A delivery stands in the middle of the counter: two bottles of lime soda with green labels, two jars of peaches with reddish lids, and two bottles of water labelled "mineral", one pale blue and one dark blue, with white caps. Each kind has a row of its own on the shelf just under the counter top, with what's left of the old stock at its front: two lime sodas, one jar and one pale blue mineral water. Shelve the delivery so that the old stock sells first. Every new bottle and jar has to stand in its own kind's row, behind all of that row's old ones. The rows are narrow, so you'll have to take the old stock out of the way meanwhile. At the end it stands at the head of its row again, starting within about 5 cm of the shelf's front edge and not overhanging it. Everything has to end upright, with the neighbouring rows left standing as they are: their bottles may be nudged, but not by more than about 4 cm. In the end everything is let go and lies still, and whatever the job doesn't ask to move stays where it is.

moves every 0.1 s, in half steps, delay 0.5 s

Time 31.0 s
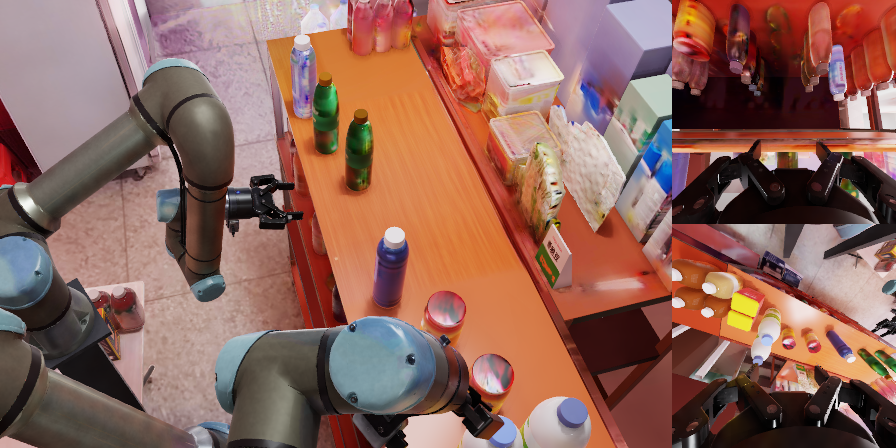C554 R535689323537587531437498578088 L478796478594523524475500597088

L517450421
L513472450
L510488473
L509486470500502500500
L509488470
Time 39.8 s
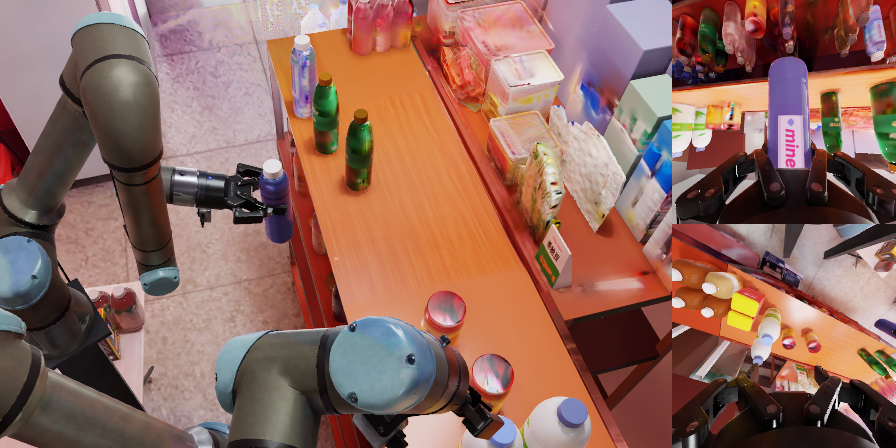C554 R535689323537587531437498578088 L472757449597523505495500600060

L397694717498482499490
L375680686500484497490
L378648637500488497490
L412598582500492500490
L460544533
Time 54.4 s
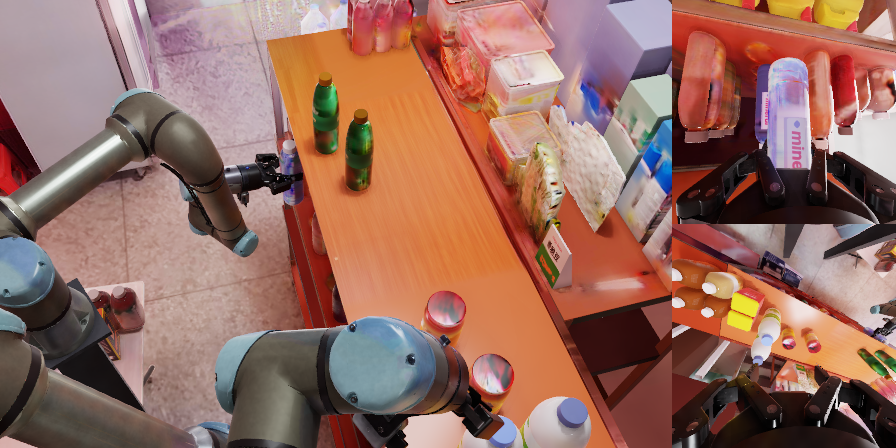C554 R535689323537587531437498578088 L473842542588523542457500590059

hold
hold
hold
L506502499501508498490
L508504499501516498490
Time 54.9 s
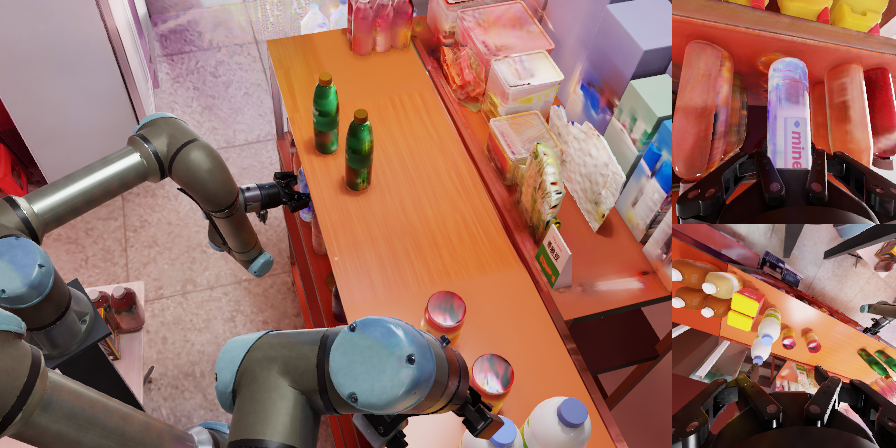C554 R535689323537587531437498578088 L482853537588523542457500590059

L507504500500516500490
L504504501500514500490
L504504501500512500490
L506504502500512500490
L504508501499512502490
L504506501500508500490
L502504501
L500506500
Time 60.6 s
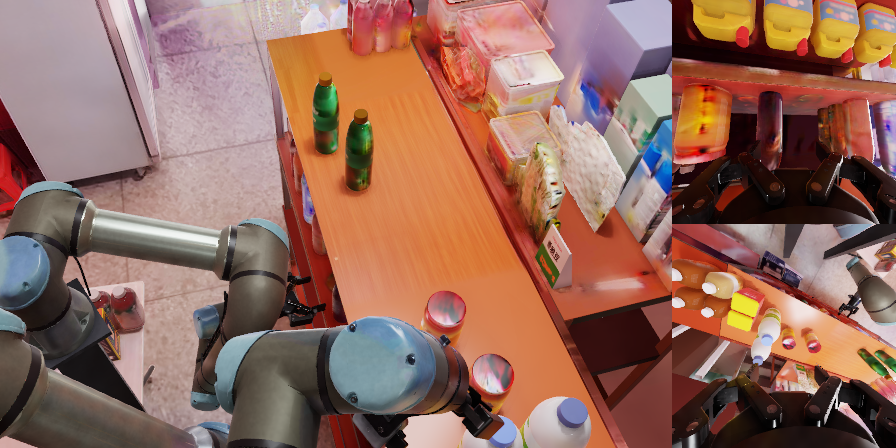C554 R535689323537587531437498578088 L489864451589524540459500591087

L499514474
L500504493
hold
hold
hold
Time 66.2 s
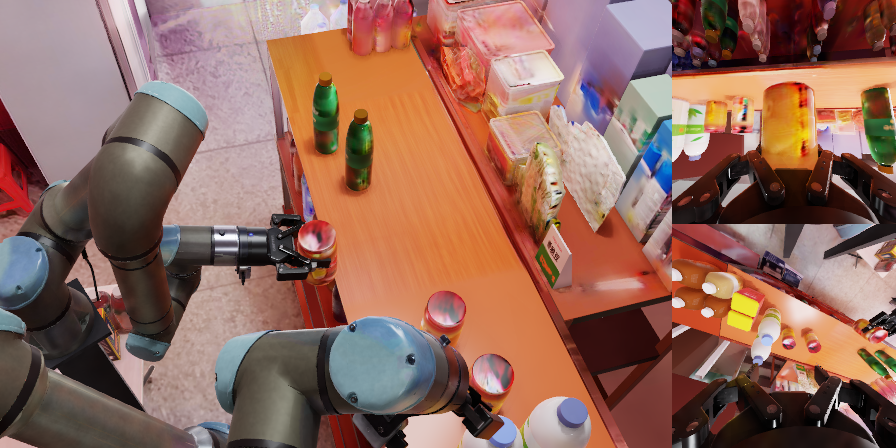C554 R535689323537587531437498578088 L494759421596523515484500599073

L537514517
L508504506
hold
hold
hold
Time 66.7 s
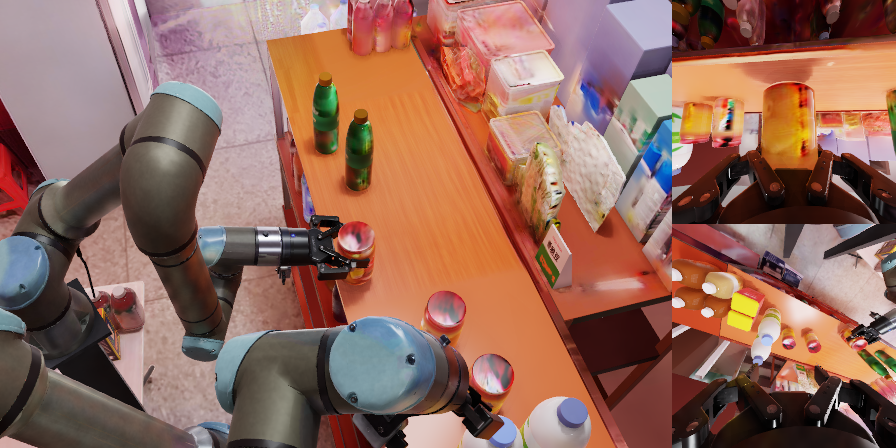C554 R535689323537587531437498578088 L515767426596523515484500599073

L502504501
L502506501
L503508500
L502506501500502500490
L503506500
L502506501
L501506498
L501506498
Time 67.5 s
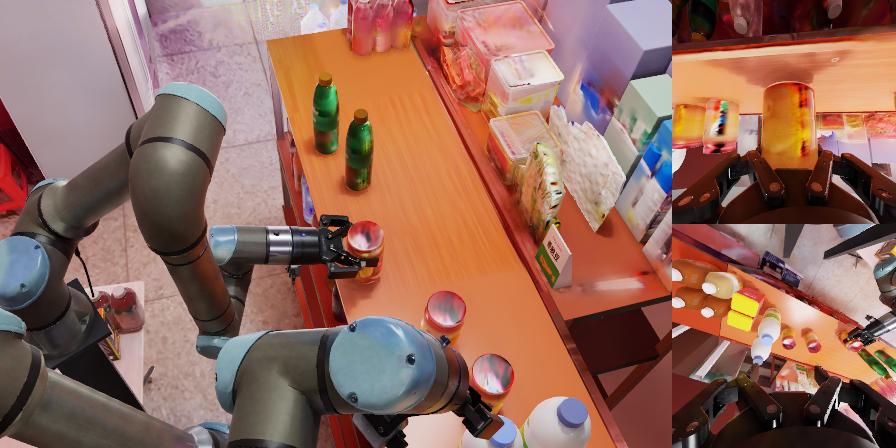C554 R535689323537587531437498578088 L518769427596523515484500599073

L503504500
L503504500
L502504501500502500490
L500506500
L502506501
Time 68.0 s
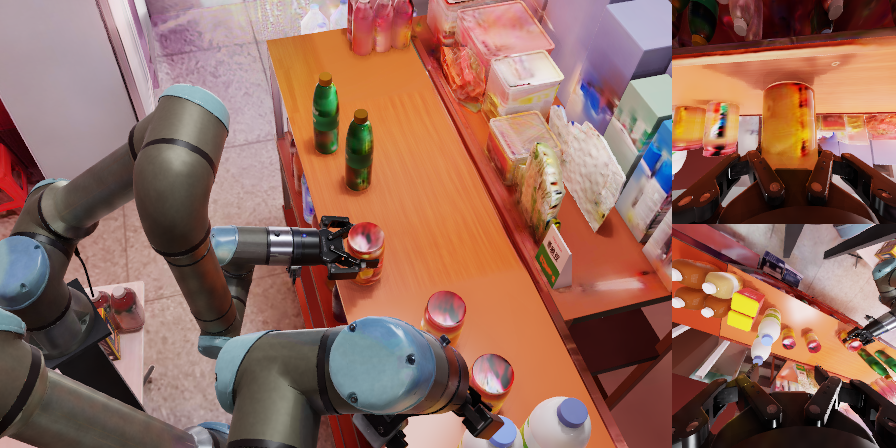C554 R535689323537587531437498578088 L518770427596523514485500599073

L503506500
L503504500
hold
hold
hold
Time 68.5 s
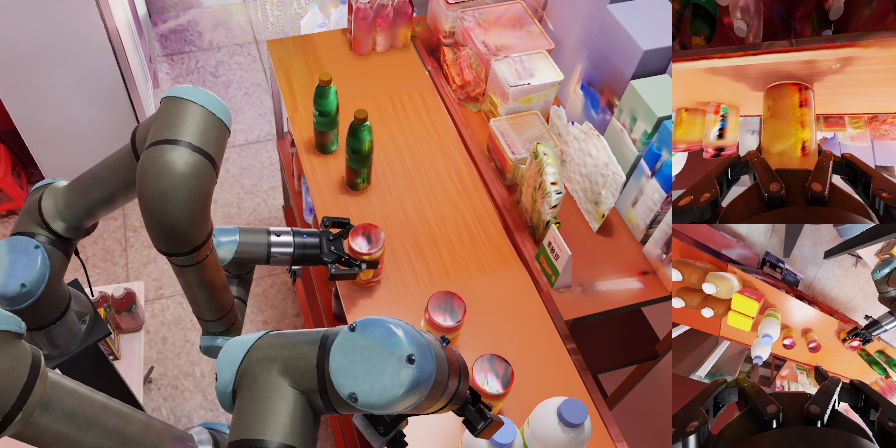C554 R535689323537587531437498578088 L518771427596523514486500599073

hold
L500502500500500500515
L500500500500500500515
L475486497500500500515
L451470492500500500511
L427452489
L422446489
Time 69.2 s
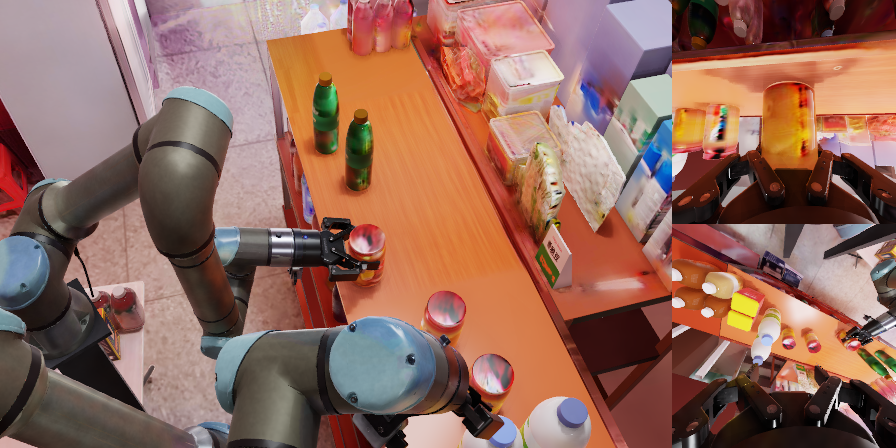C554 R535689323537587531437498578088 L519772427596523513486500599073

L428452491
L443460491
L471478496
L488490499
L500498500
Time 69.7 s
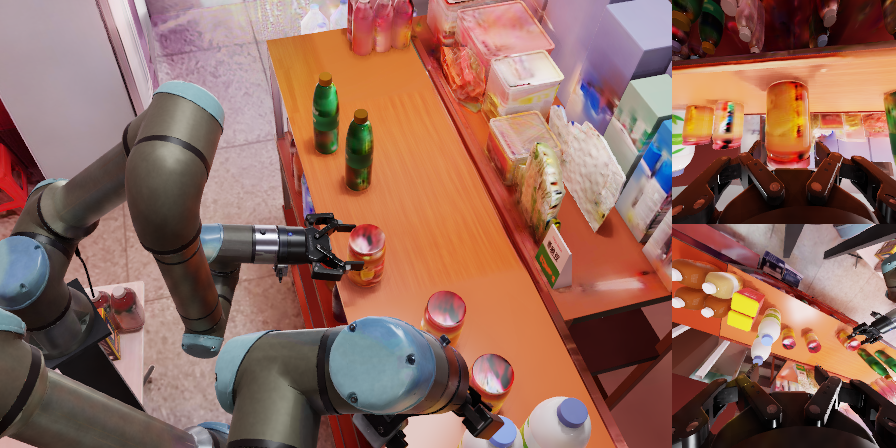C554 R535689323537587531437498578088 L510766426596523514486500599087

hold
hold
L502520472500502500500
L503562409499506502500
L496600357499508502500
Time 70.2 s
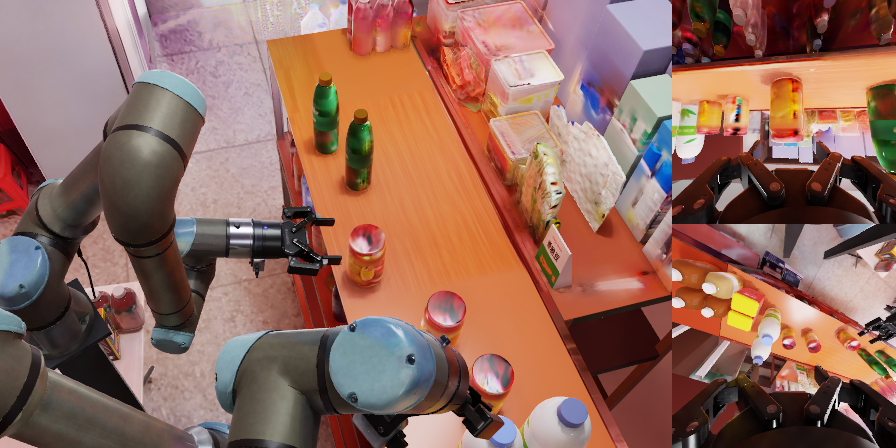C554 R535689323537587531437498578088 L501760425596523513486500599087

L488592369500508500500
L490550431
L496514482
hold
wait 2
L519510491500504500500
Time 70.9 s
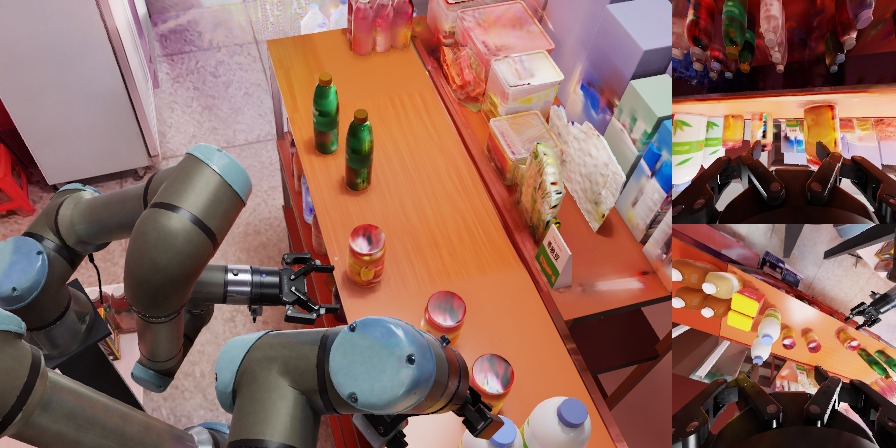C554 R535689323537587531437498578088 L500775404597523509491500600087

L563532466499512502500
L618554441499522502500
L649560432500528500500
L644550443501526498500
L603532463501518498500
L549514483500508500500
L512504496
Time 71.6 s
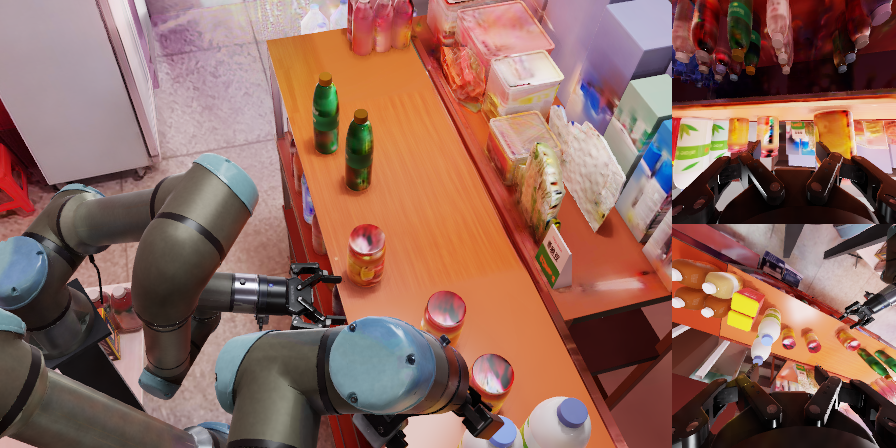C554 R535689323537587531437498578088 L506779399597523504496500600087

hold
hold
hold
L523486499
L547470496
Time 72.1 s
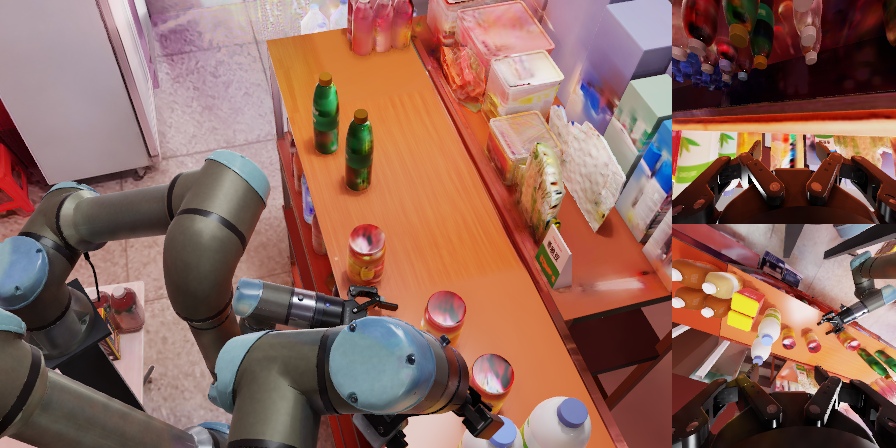C554 R535689323537587531437498578088 L530787390597522490510500599087

L568454494
L570452491
L572450492
L573450493
L565456495
L558462495
L531478498
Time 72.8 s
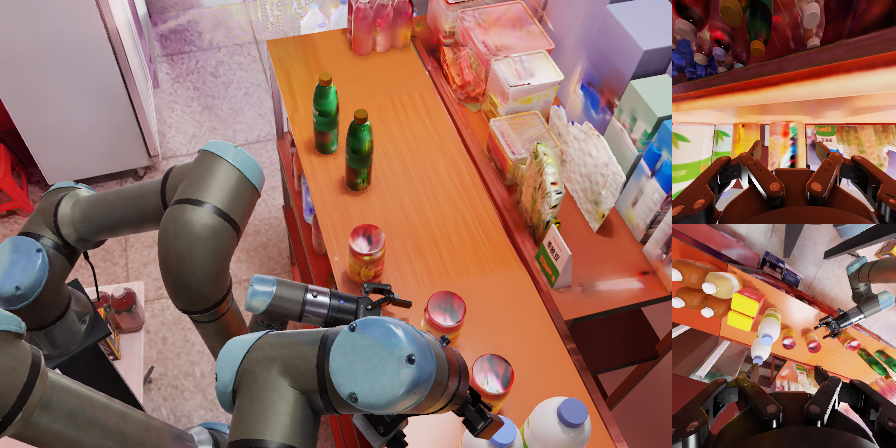C554 R535689323537587531437498578088 L538782389597523490510500599087

L513488499
hold
hold
hold
hold
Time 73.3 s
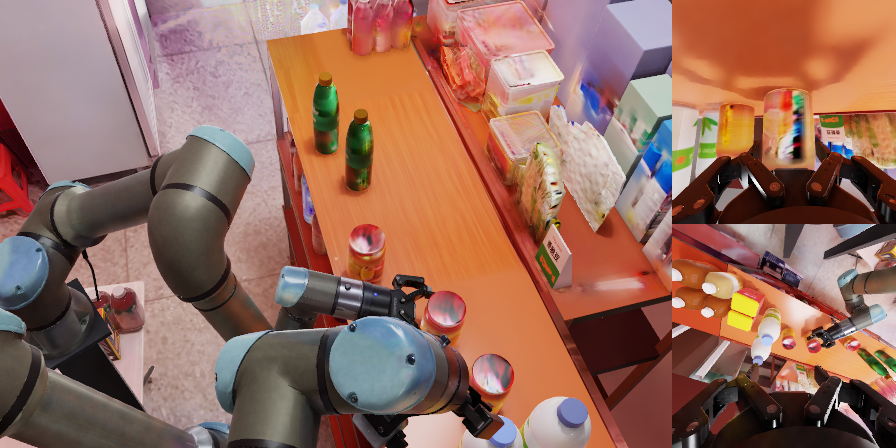C554 R535689323537587531437498578088 L553773388597523490510500599087

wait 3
L500500500500500500460
L500500500500500500460
L500500500500500500460
L500500500502500501460
L500478500502500501460
L500454500500500500460
L484436501
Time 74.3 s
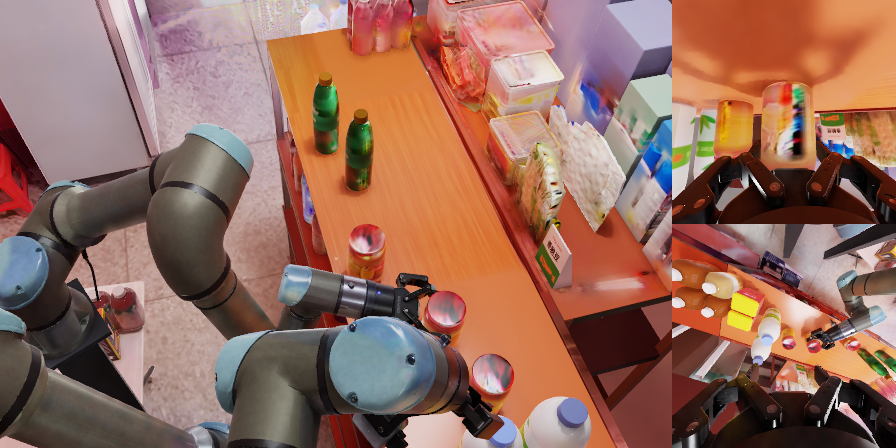C554 R535689323537587531437498578088 L553772388597522490510500599081

L470438504
L460452504
L460462504
L474480501
L490488500
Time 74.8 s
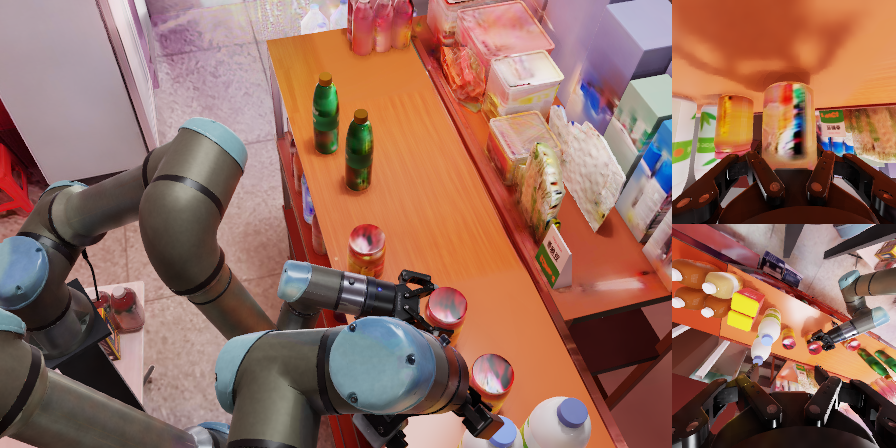C554 R535689323537587531437498578088 L553767388597523490510500599075

L503496500
hold
hold
hold
L488504499
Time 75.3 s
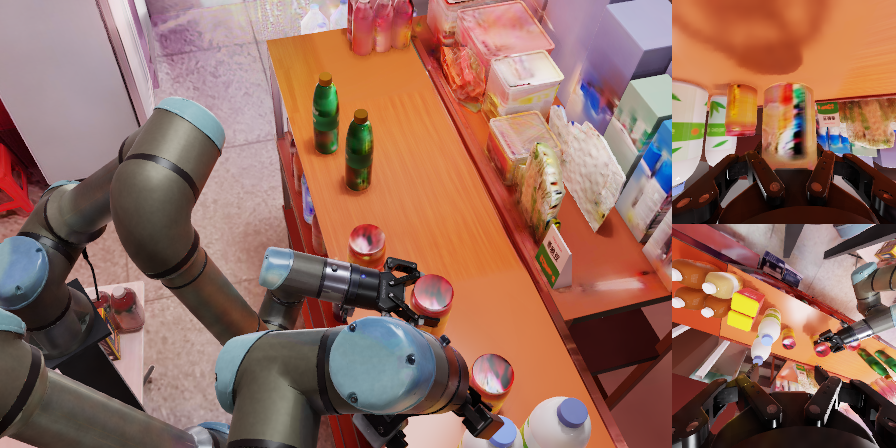C554 R535689323537587531437498578088 L546759388597523490510500599075

L455518498
L409534497
L365542500
L338538507
L325526515
L327508522
L345494525
L378486524
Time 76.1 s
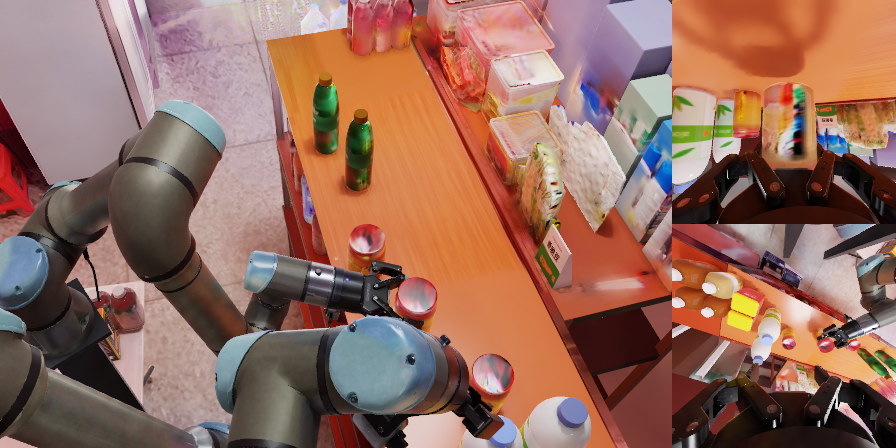C554 R535689323537587531437498578088 L535762388597522490510500599075

L422488516
L465494507
L490500503
hold
hold
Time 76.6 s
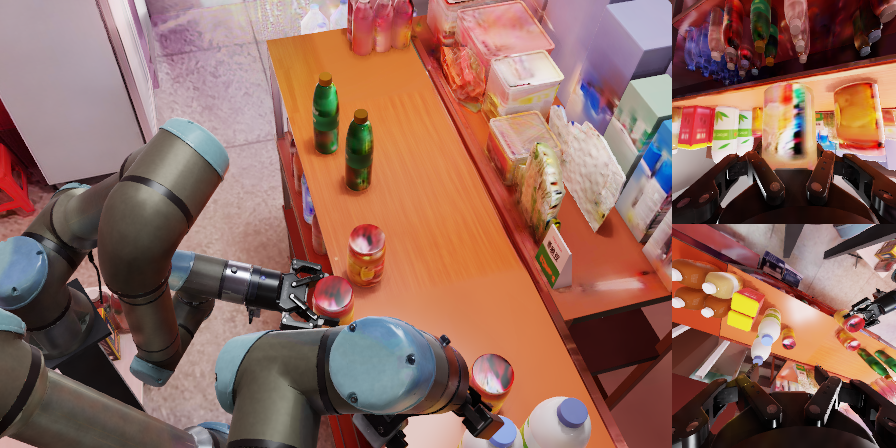C554 R535689323537587531437498578088 L498764392597522490510500599075

hold
L501512506
L503540517
L502580531
L494616547
L479638557
L462646564
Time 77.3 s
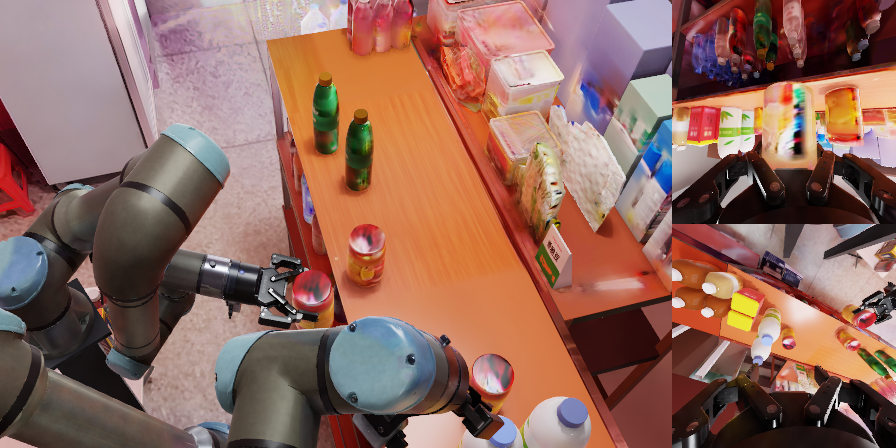C554 R535689323537587531437498578088 L491763394597522490510500599075

L450638560
L447612551
L458574531
L480532515
L495508504
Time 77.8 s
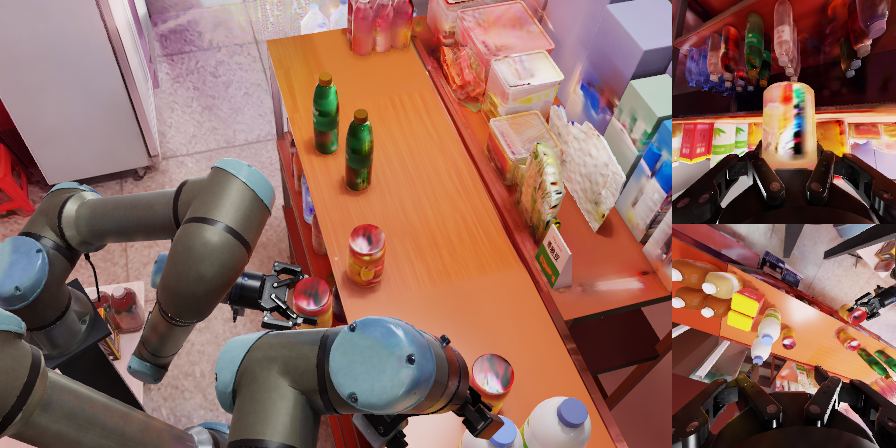C554 R535689323537587531437498578088 L489785402597522490510500599075

hold
hold
hold
L510510503
L535542510500492500490
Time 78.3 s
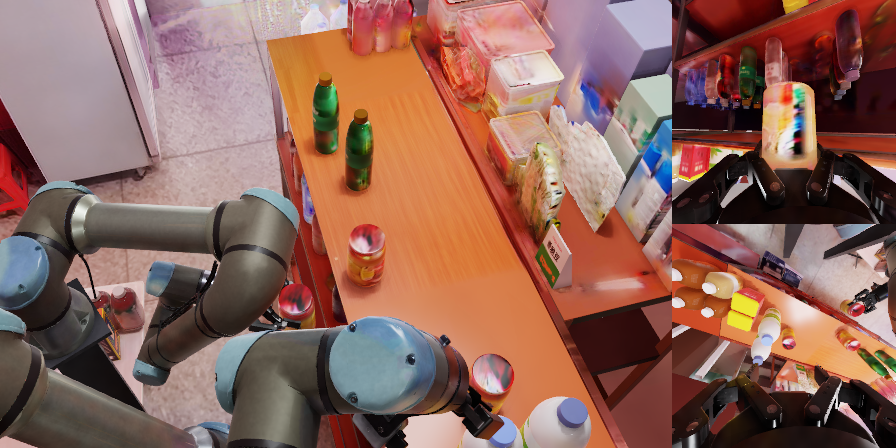C554 R535689323537587531437498578088 L481804411597523490510500599075

L567584523500484500490
L595624536500476503490
L613642541500472503490
L618646545499470502490
L613636541500470500490
L599616536500472500490
L578588528500478500490
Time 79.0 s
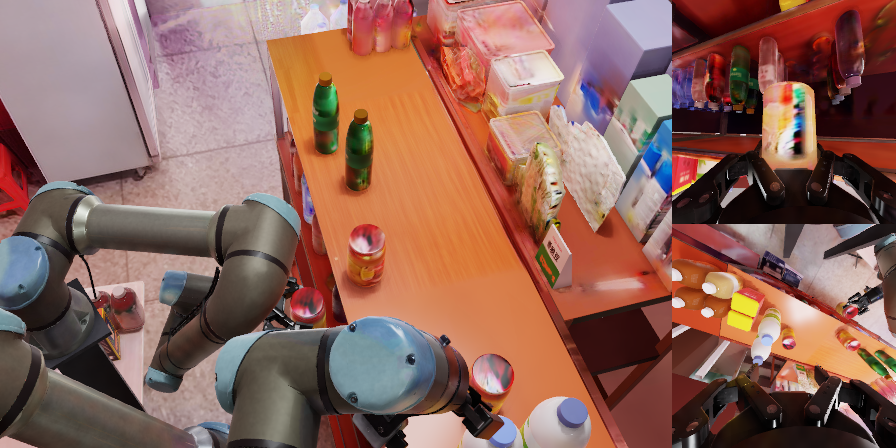C554 R535689323537587531437498578088 L489813413597522496504500600075

L549556518500486500490
L519526508
L502508504
hold
hold
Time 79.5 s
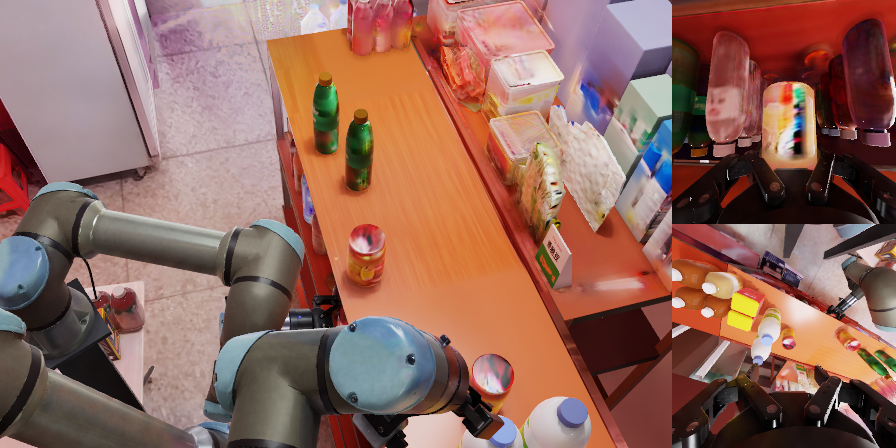C554 R535689323537587531437498578088 L514843422596523518482500598075

hold
L510508503
L520512507
L529514508500498500490
L526514511
L529514511
L525512510500498500490
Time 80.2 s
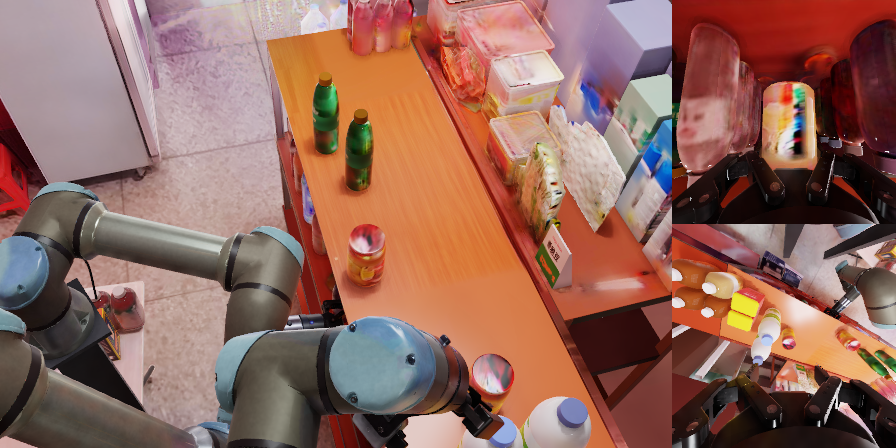C554 R535689323537587531437498578088 L519848424595523522477500597075

L524512507
L524512507
L527514510
L527514510
L529514511
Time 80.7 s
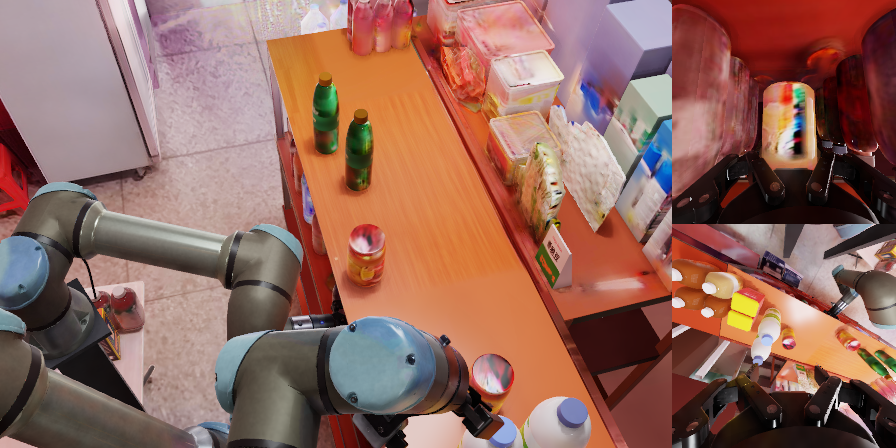C554 R535689323537587531437498578088 L525850426595523523476500597075

L529514511500498500490
L527514510
L517510507
L519510508
L521512508
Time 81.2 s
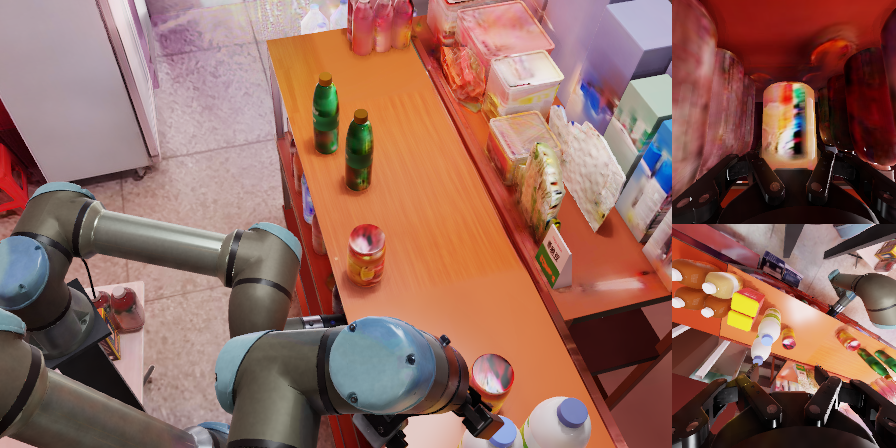C554 R535689323537587531437498578088 L531853427595523524476500597075

L529514508
L529514508
L527514510
L527514510
L527514510
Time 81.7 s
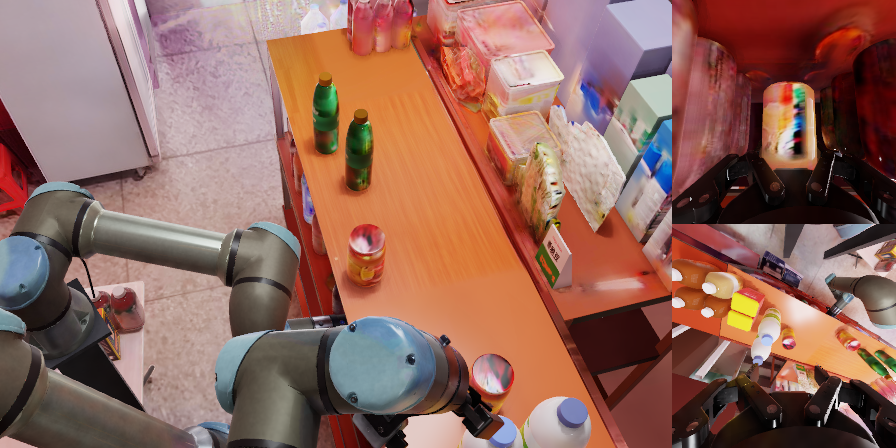C554 R535689323537587531437498578088 L537855429594522524475500597075

L520510507
L520510507
L520512507
L526512509
L521512508
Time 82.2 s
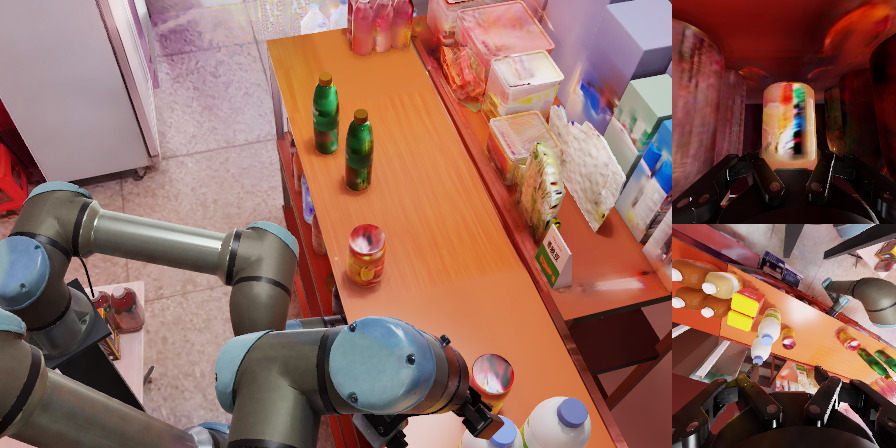C554 R535689323537587531437498578088 L544858431594522524475500597075

L520510507
L517512507
L515510506
L513510506
L512508504
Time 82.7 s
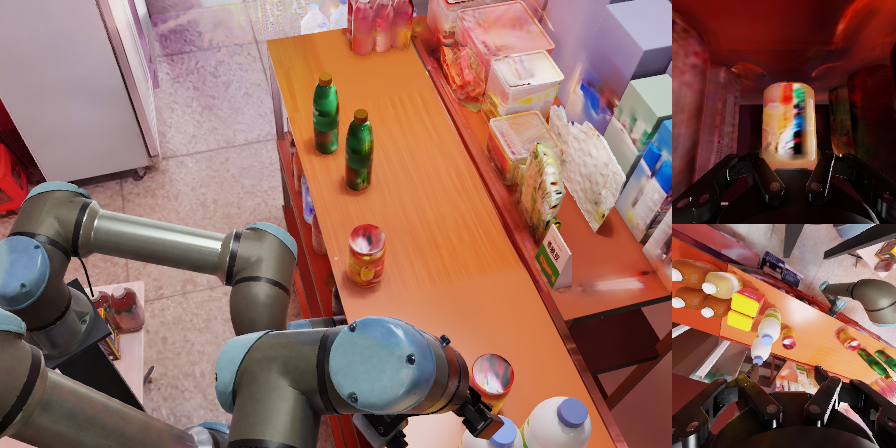C554 R535689323537587531437498578088 L549860432594522524475500597075

L511508505
L511506505
L507504505
L503506502
L502508501
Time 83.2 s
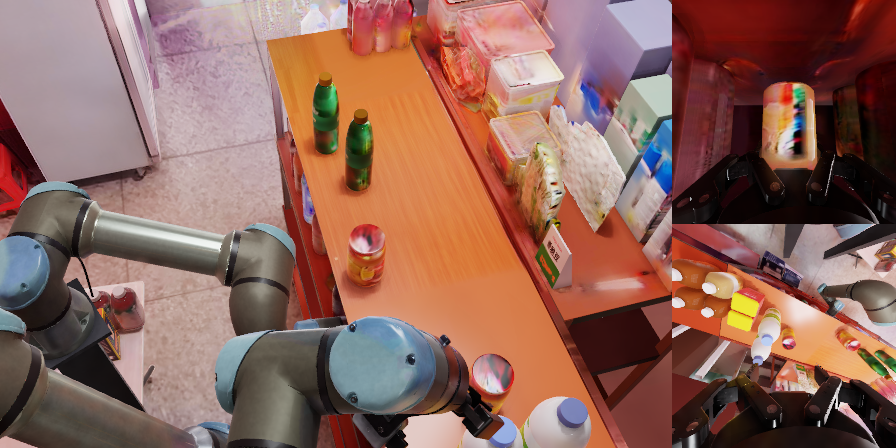C554 R535689323537587531437498578088 L553862433594522524475500597075

L503510502
L503510502
L503508502
L502508501
L500506503
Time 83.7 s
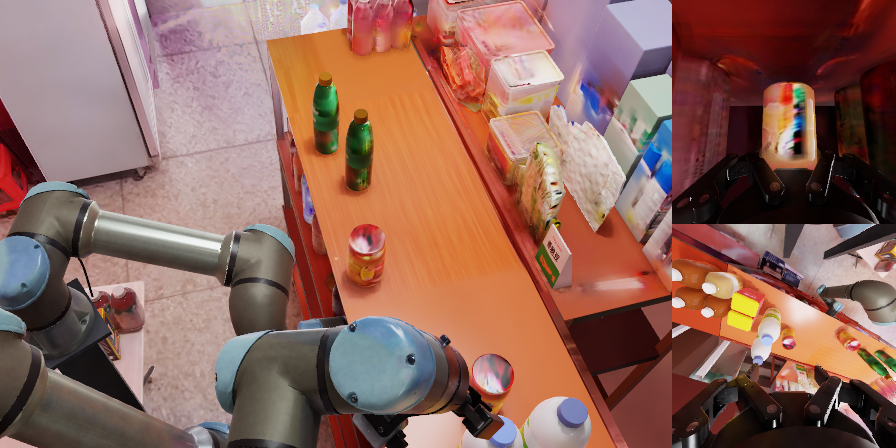C554 R535689323537587531437498578088 L555863434594522524475500597075

L500508503
L502506504
L503506502
L503506502
L502508501
